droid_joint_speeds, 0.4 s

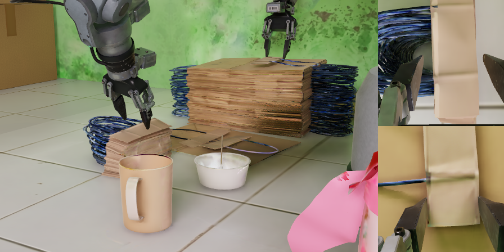R joints 12 48 -84 48 28 23 -61, 515 -322 181, -9 36 -93, 96 28 1, 47. L joints 6 -36 75 -72 -30 -4 25, 471 248 101, 26 -47 -84, -97 -17 -20, 58. Camera -311 948 341, 65 -72 -23, -74 -67 0

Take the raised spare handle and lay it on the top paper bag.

[-0.02, 0.00, 0.00, -0.03, 0.02, 0.00, -0.01, 0.66, 0.03, 0.00, -0.02, 0.05, -0.07, -0.03, 0.03, 0.42]
